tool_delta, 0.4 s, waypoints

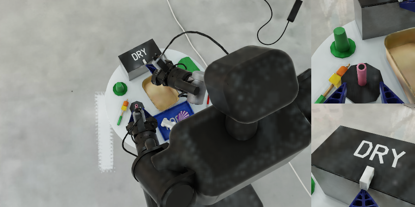R -36 1275 540, -74 43 52, 58 0 82, 0. L -72 1262 332, -23 47 85, 97 0 26, 41. Camera 1377, 0 96 28, 100 0 0

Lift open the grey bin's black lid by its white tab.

R554511496499501501500 L501498510501499499499
